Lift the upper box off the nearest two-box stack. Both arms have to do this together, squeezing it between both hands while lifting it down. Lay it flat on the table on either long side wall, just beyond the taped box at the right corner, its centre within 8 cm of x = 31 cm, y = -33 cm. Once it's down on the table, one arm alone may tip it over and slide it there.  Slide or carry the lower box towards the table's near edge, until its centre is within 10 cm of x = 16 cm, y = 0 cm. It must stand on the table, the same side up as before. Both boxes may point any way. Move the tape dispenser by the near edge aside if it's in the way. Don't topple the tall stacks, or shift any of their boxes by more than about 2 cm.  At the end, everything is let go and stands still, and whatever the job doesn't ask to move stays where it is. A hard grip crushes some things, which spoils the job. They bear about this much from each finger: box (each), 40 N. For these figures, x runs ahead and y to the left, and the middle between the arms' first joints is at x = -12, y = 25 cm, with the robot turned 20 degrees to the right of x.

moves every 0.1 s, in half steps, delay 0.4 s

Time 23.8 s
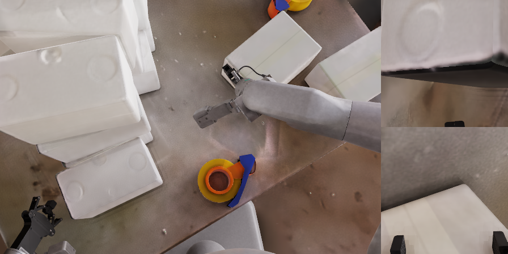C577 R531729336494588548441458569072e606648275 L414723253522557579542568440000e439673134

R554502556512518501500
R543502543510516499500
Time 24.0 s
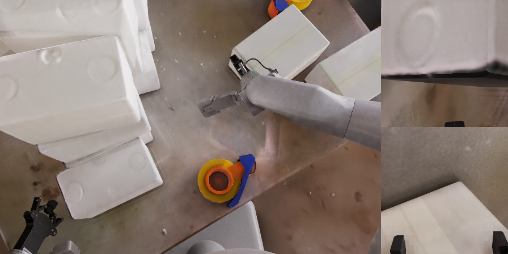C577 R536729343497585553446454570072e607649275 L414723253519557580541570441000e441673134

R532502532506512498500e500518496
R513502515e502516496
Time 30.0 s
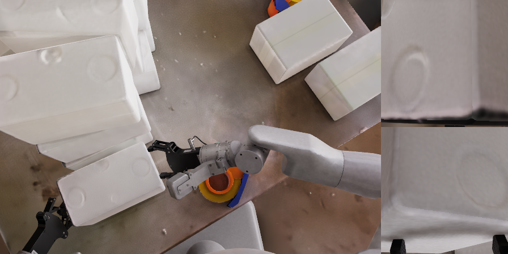C577 R477720277416555498464448578072e610676259 L425719253531552580536571440000e441670132

R485468477499490508500 L526478506508512495500
R490460475499488510500 L530470504511518493500
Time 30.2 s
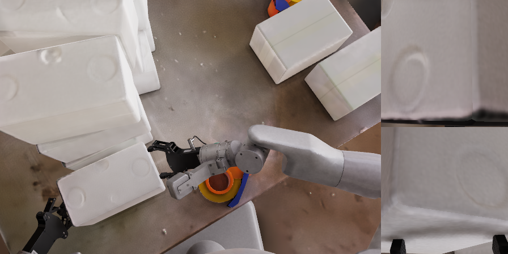C577 R477720277416555498464448578072e610676259 L425719253531552580536571440000e441670132

R500448474497486514500 L536460502513526491500
R508442472495484518500 L542454501515530487500
R526432474493484522500 L558444502519536485500
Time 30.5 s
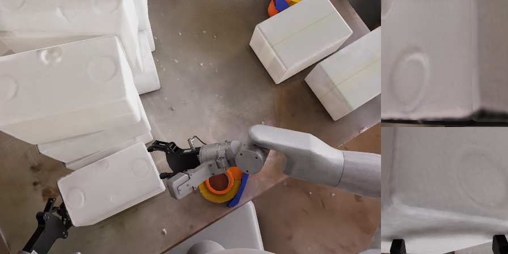C577 R477719277416554497464448578072e611676259 L425718252532551580536571440000e440670132

R544430477491484521500 L572438501523542483500
R565434488493484520500 L592440510523542483500
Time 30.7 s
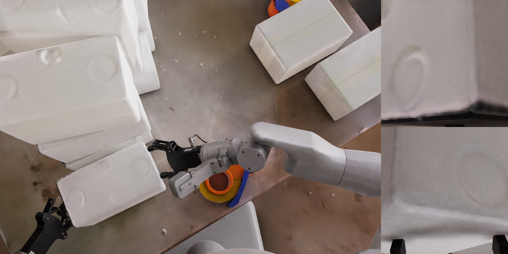C577 R478717277415553495463448577072e612675258 L426716252538548579535572440000e438669133

R578438499495486520500 L603448517521540485500
R583452514495490516500 L608452527521534487500
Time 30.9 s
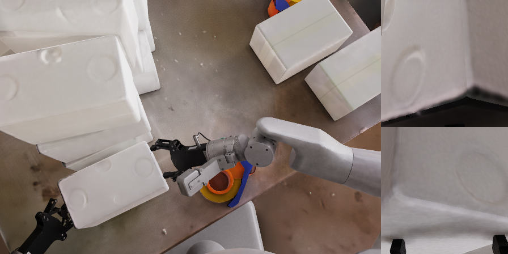C577 R479714276414550492463448577072e613674258 L428713252544545578533573440000e435668133

R581464521495492510500 L606456533519528489500
R576470529497494508500e526478472 L602460539515522491500
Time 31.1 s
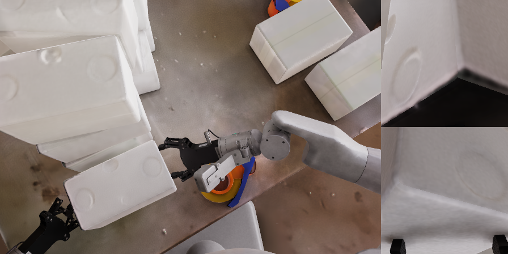C577 R484709276411544487463448577072e618671255 L433708252557536574529575441000e430667135

R576474535499496508500e520484475 L599464545513518491500
R572480539499498508500 L595468548513516493500e495558552
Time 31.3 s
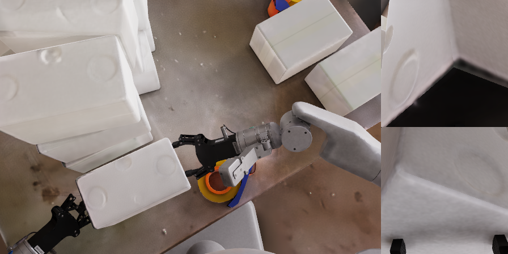C577 R495702277409537481463447576072e625665251 L444703254569528567524578443000e425668139

R569484541 L593472550512514495500e498560556
R567486547500500504500 L589474556510510497500
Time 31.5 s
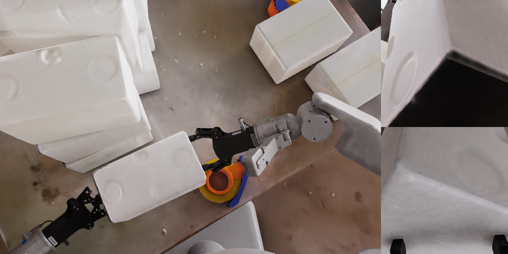C577 R504699280409534478462448577072e628662248 L454701258575523563522580444000e423672142

R565486550500502502500 L588476558508510497500
R563490554502504500500 L586480562506508496500
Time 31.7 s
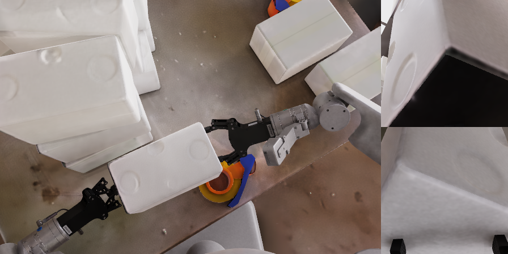C577 R513698285408532477463447576072e630660246 L462699262578519560521581446000e422676147

R560492558504504500500 L584484566506506496500
R558500560504506498500 L582492570504502498500
